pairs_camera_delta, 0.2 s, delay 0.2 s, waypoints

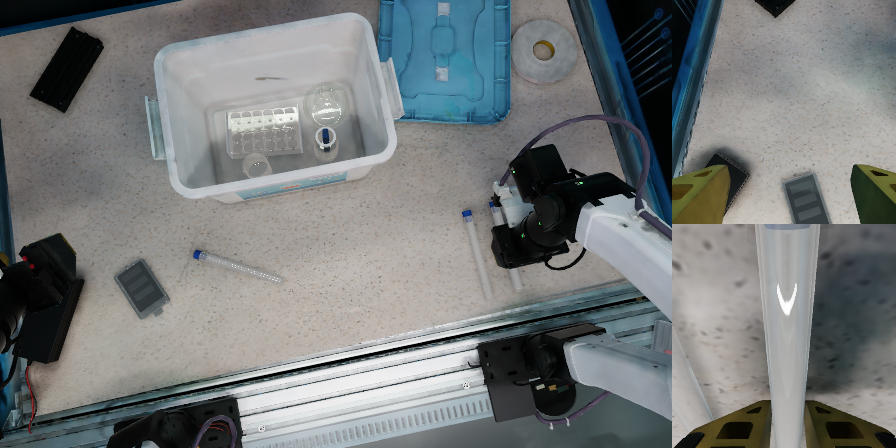R 301 53 742, 2 33 94, 97 -21 6, 13. L -379 36 529, -22 -51 83, 94 -33 5, 60. Camera 761, 0 -15 -99

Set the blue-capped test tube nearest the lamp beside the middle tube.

R: position x=+4 y=+0 z=+6 rotation rx=+1.0 ry=+0.3 rz=+0.1 grip=-7 | L: position x=+0 y=+0 z=+0 rotation rx=+0.0 ry=+0.0 rz=-0.1 grip=+1
